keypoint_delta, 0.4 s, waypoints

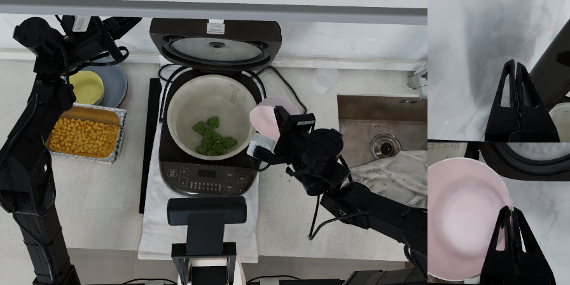R 140 679 251, -27 39 88, 16 -88 44, 3. L -156 587 419, 85 -8 52, 52 -1 -86, 0. Camera 993, 0 97 26, 100 0 0

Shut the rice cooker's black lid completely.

R559496494507511495514524494 L500500500500500500500500500
